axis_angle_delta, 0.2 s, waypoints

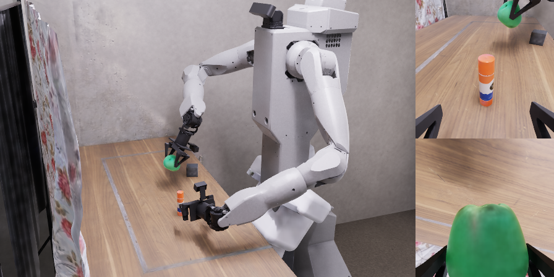R 534 -70 140, 47 0 -88, -28 95 -15, 73. L 545 261 97, 19 -97 -17, -98 -19 0, 88. Camera 981 1716 918, -31 -89 -34, -94 33 0

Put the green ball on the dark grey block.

right position: -3.9 -3.5 0.2; rotation: 0.54 -0.84 0.04 10.2; gripper: 6.7
left position: 0.0 0.0 0.0; rotation: -0.24 -0.20 -0.95 0.1; gripper: 9.0
